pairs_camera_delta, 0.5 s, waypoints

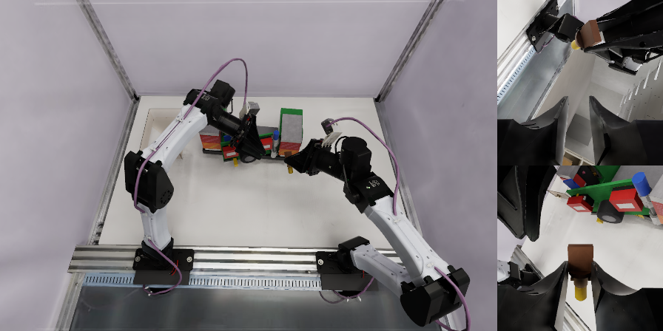R 129 -21 806, -71 -41 57, 65 -10 75, 26. L 35 -42 792, 87 45 19, 41 -47 -78, 24. Camera 956, -1 -50 -87

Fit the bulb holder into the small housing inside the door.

R: position x=-10 y=+12 z=-15 rotation rx=+6.3 ry=+5.9 rz=-26.1 grip=-26 | L: position x=-2 y=+1 z=-8 rotation rx=+0.1 ry=+0.0 rz=-0.2 grip=-1
